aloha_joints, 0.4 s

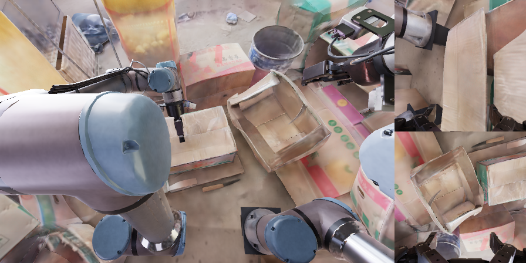R joints -72 -54 -111 -78 83 18, 374 -305 616, 48 2 -88, 0 100 2, 88. L joints -89 -109 -107 -96 82 82, 358 87 269, -66 -17 -73, 71 17 -68, 88. Camera 75 0 941, 43 2 -90, 2 -100 -2
[-1.548, -1.905, -1.869, -1.670, 1.431, 1.423, 1.00, -1.254, -0.937, -1.944, -1.354, 1.440, 0.308, 1.00]

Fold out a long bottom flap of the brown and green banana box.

[-1.544, -1.943, -1.916, -1.591, 1.436, 1.427, 1.00, -1.254, -0.937, -1.944, -1.354, 1.440, 0.308, 1.00]
